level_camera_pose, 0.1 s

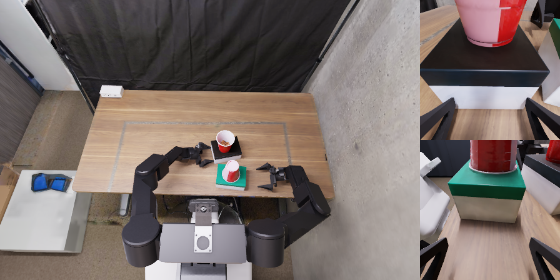R 270 1292 455, -94 33 1, 1 0 100, 97. L 1 1306 605, 92 34 18, 20 -2 -98, 88. Camera 1340, 0 88 47, 100 0 0
R567823364406533501501500600097 L500826401592534518520498402088

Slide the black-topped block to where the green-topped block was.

R567823364406533501501500600098 L503824403593533518519499402088
